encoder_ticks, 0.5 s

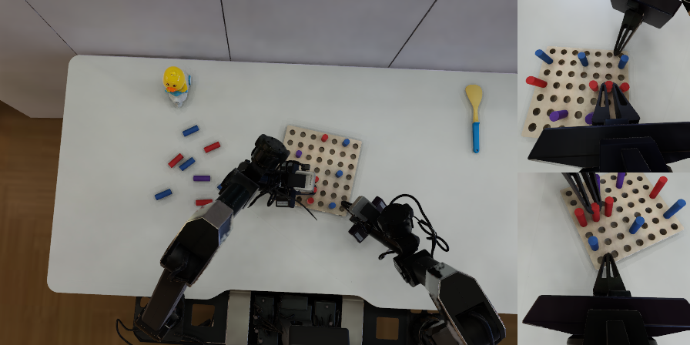R joints 30 105 -28 -37 19 -16, 294 -97 27, 47 63 -62, 81 -58 1, 0. L joints -32 124 -77 10 -46 47, 325 -8 44, -4 -80 -60, -100 5 -1, 12. Camera 177 103 1302, 14 1 -99, 7 -100 0
2392,3248,1731,1625,2269,1868,0,1685,3464,1169,2157,1529,2584,12

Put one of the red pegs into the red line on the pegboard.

2393,3254,1734,1636,2262,1870,0,1686,3465,1164,2164,1527,2583,24
